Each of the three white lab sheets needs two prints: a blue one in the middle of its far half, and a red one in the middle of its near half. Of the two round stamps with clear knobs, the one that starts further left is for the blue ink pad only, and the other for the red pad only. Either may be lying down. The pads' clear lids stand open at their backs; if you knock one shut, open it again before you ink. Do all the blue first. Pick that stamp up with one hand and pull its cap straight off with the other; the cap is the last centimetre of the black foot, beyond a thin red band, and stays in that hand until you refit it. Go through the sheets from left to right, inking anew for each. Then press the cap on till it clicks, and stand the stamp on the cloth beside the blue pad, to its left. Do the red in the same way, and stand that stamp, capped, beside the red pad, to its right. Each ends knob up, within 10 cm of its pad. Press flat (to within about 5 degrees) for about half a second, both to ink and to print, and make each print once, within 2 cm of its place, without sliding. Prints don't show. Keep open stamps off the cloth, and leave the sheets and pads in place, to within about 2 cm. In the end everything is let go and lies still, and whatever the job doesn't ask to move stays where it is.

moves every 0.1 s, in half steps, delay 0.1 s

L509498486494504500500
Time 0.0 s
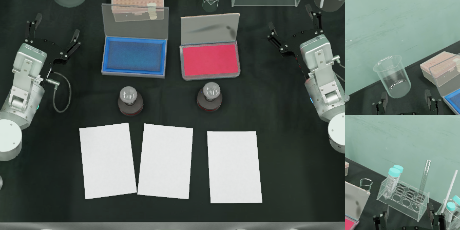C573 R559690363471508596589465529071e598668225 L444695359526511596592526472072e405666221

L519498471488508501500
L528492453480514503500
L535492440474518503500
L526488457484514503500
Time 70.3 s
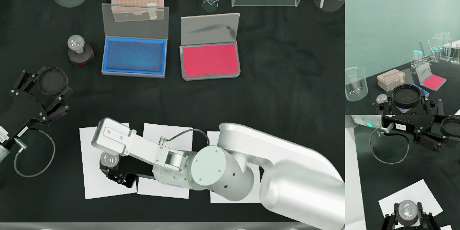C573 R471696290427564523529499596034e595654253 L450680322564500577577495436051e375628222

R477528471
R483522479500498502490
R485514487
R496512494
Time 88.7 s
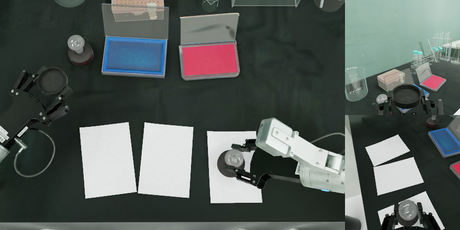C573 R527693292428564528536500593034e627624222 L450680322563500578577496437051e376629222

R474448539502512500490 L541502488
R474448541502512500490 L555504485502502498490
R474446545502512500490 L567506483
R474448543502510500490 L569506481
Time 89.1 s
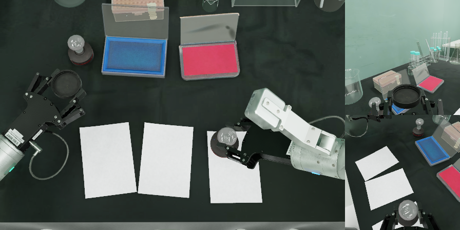C573 R523683301432564534545499590034e626627226 L460681320563500577577497437051e377632223

R472450545502512502490 L569504481
R470450549502514502490 L573504481
R472454545502512500490 L571504481
R472452547502512500490 L569504481
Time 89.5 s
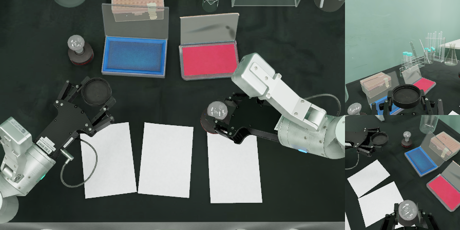C573 R518675308435564540552499586034e623631232 L471682317563500577577497437051e380637224

R470452551502514500490 L573504481
R472454547502512502490 L569502481
R472458543502510502490 L571502481
R474460545500512500490 L573504483
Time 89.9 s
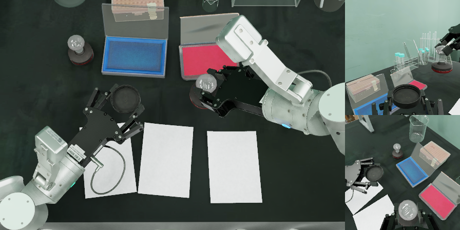C573 R513666318439564546559499580034e617635242 L483683315563500577577497437051e384644226

R476462539500510500490 L571502483
R485476523 L570502497
R494492508 L572502509
Re508478502 L565502513e547546512
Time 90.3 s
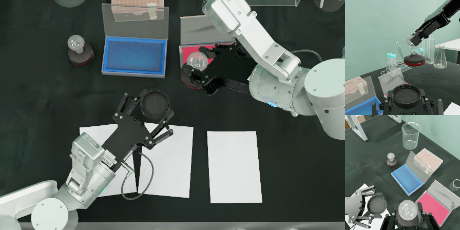C573 R510661323441564549564499577034e612638248 L497684313564500577577496436051e391652229

Re510474502 L557502525e547540514
R506502504 L548502536
R504502504 L540498538
L529498531
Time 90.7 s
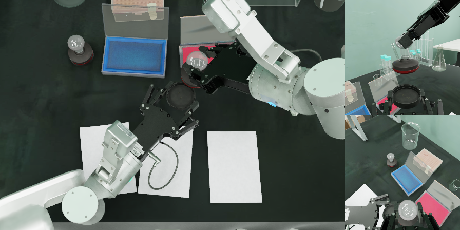C573 R510661324441564550564499577034e613635249 L508685318564500577577496436051e399659232

L523494523
Re508478500 L519490519
Re510476500 L517488517
R504498502 L513490515
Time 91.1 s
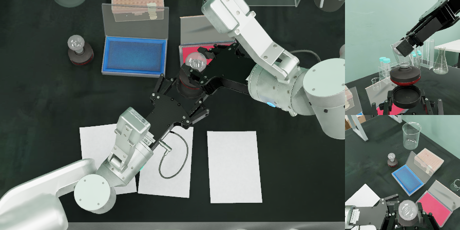C573 R510661324441564549564499577034e614634249 L512683323564500577577496436051e403661235

L508494510
L504490506
L502486502
L502480500
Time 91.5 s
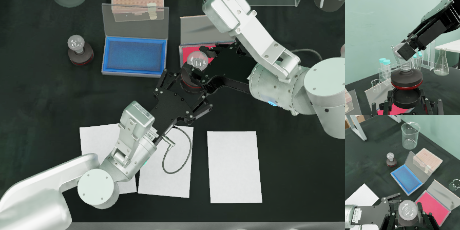C573 R510661324441564549564499577034e614632249 L513682324564500577577496436051e404661236

L500484502
Re506486500 L500490502
Re506486500 L500494502
hold
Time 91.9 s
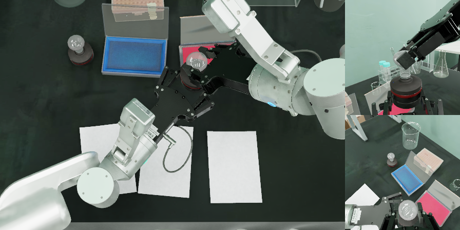C573 R510661324441564549564499577034e614631249 L513680324564499577577496436051e403661237

hold
hold
hold
hold
hold
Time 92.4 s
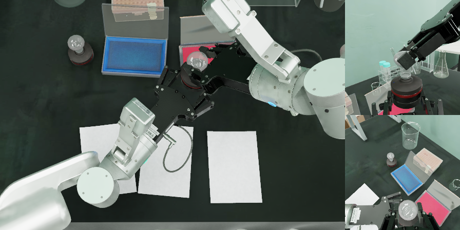C573 R510661324441564549564499577034e614631249 L513680324564499577577496436051e403661237

hold
L500496498500500498490
L502494496498500496490
L502490496
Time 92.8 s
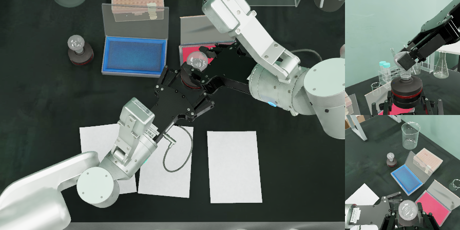C573 R510661324441564549564499577034e615630249 L513679324564499577577495436051e403661237

L500488498
L500486500
L500484500
L500488500
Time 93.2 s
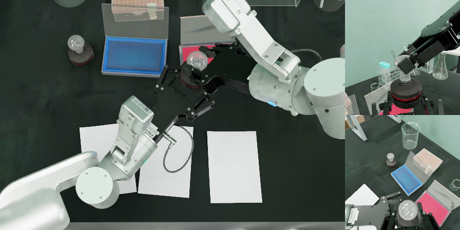C573 R510661324441564550564499577034e615630249 L513677324564499577577494436051e403661237

L500494500
hold
hold
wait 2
L502498500500500500514
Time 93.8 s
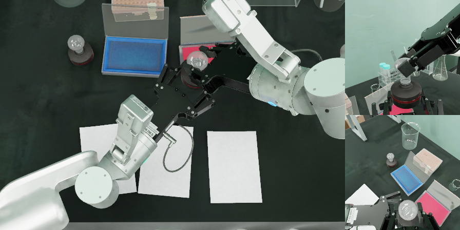C573 R510661324441564550564499577034e615630249 L513677324564499577577494436051e402660237

L502498500500500500511
L502498500502500500509
hold
L500504500
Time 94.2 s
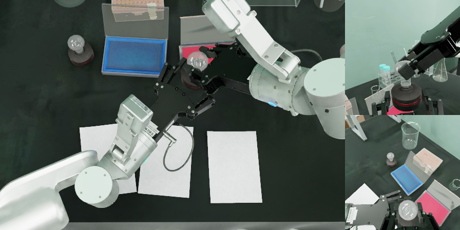C573 R510661324441564549564499577034e615630249 L513676324564498577577494436061e402660237

L502504498
L487506481498500500510
L470506463498500500510
L450508456500500500507
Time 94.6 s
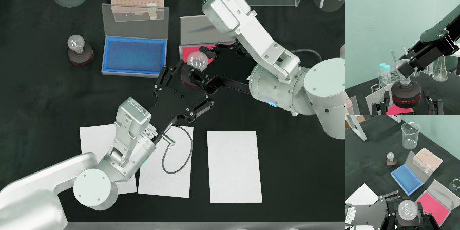C573 R510661324441564549564499577034e615630249 L512676322564499577577494436067e401659235

L438508461
L440510467
R513500513 L437506485
R525502525 L430504499
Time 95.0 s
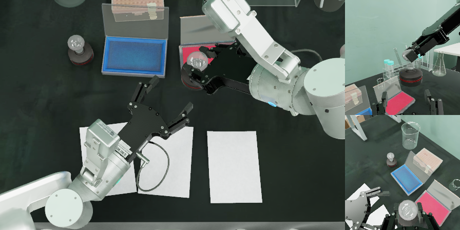C573 R510661324441564549563500578034e615630249 L499677315564498577577493436070e391653229

R536502532 L428504507
R542516534e513484487 L432504507
R550530540 L430504511500500504500
R556538541502502500490 L431506513
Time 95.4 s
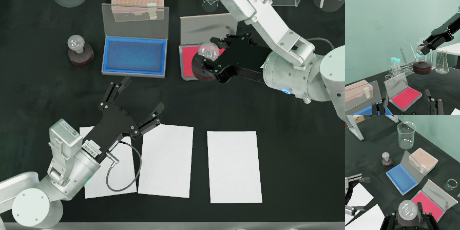C573 R516663329440564549563499578034e616628248 L488678316564499577577493436070e385646226

R556542537 L437504513
R556548533 L442504511
R554550532 L446504511
R552548534 L452502508
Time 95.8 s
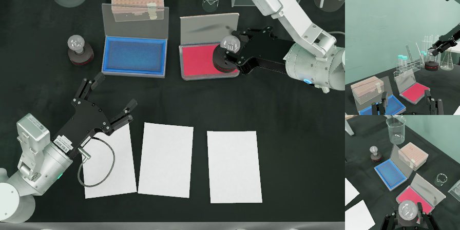C573 R526671337440563550563499578034e618628245 L476679318564499577577494436070e381640224

R552550534 L456502508
R552548534 L458502508
R550548532 L460502508
R550548534 L464502508
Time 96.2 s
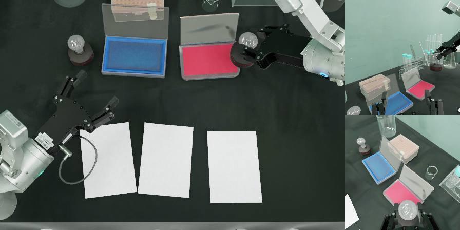C573 R535680343440563550563499578034e618629245 L468679319564499577577494436070e379636223

R550548532 L466502506
R545552530 L470500505
R541560526 L472500505
R537560522 L474500505
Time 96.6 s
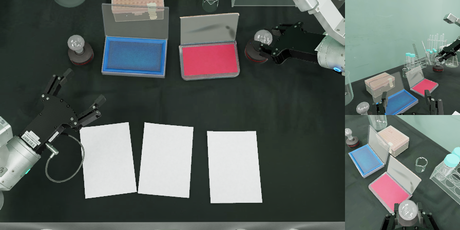C573 R544689349440563550563499577034e617631246 L463680320564499577577494436070e378634222

R523562513 L472500507
R508562506500502500490 L472500507
R500550498 L474500505502500504500
R502534498 L476498505
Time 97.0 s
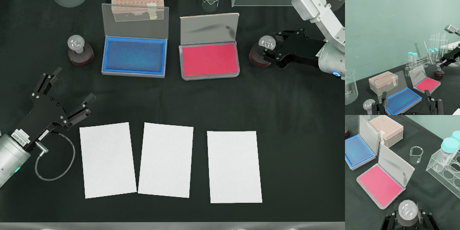C573 R548701352440562550564499577034e614634248 L458680321564500577577494436070e377632222

R502514502 L478498505
R500506500 L480498505
R500504500500500500524 L482498505
R502504500500500500524 L482498505
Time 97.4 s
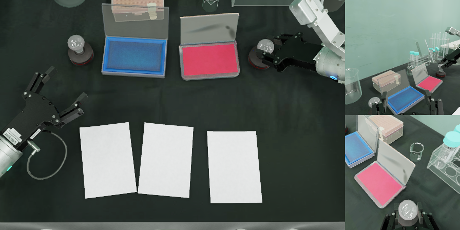C573 R548703352440562551564499577035e613635248 L455680321564500577577495436070e376631222

R502504498500500500522 L484498505
R502502498500500500506 L484498503
R508484494500500500515 L484498503
R515468487500500500514 L484500505
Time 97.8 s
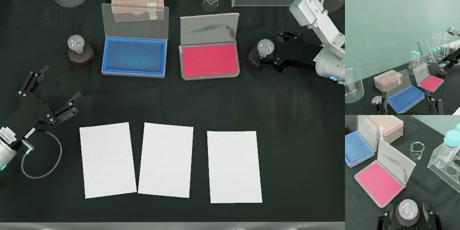C573 R548703351440562550564499577059e614635248 L453680321564500577577495436070e376630221

R523444485500500500510 L484500505
R523432485 L486498503
R518440491 L488496503
R512448493e513490481 L492496502
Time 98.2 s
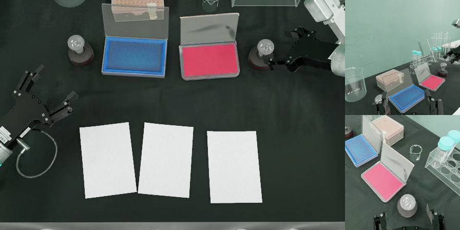C573 R553693348440563550564499577070e618631243 L450681322564500577577495436070e376629221

R508454494e511494483 L494498502
R508458496 L496498502
R506468496 L496498502
R506470500
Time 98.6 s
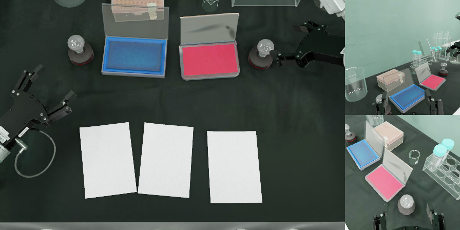C573 R554685347441563550564499577070e620629241 L450680322564500577577496436070e376629221

R502480500
R502484500
R502484498
R504480500
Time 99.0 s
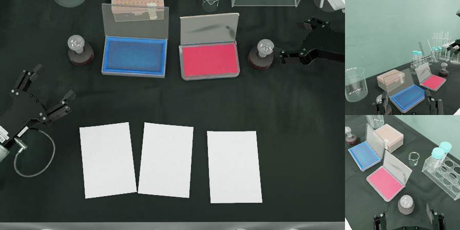C573 R554683346440563550564499577070e621628240 L450680322564500577577496436070e376629221

R502480500
R502480500
R502484500
R502490500
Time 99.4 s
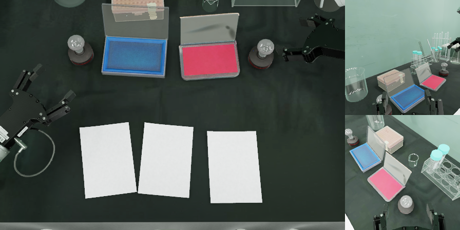C573 R555680346440563550564499577070e621627240 L450680322564500577577496436070e376629221

R500496500
hold
hold
hold
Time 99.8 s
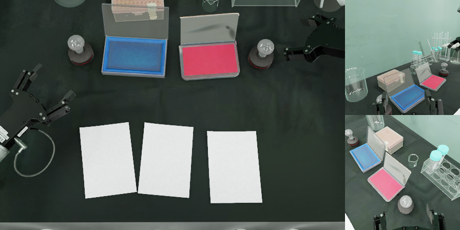C573 R555679346440563550564499577070e621626239 L450680322564500577577496436070e376629221

hold
hold
hold
hold
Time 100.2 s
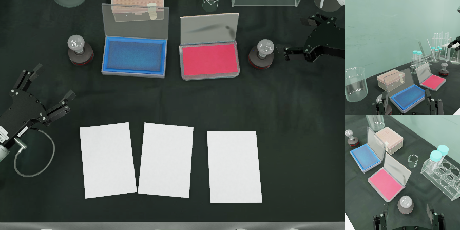C573 R555679346440563550564499577070e621626239 L450680322564500577577496436070e376629221

hold
hold
hold
hold
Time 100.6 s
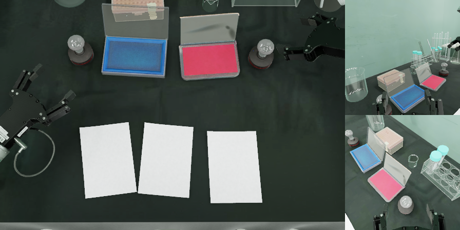C573 R555679346440563550564499577070e621626239 L450680322564500577577496436070e376629221

done
